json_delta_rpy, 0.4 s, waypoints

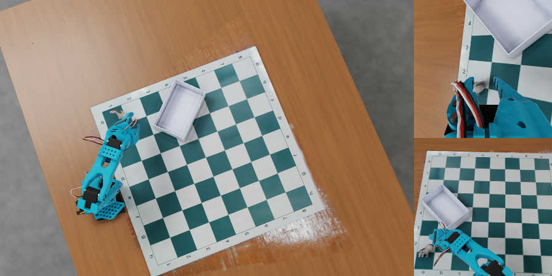R 129 175 71, 36 43 -83, 16 -91 -39, 28. Camera 218 -160 1498, 6 16 -99, 95 -32 0

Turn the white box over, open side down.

{"arm": {"position": {"x": 28.9, "y": -9.5, "z": -7.0}, "rotation": {"roll": -16.0, "pitch": -13.2, "yaw": 25.9}, "grip": 0.21}}
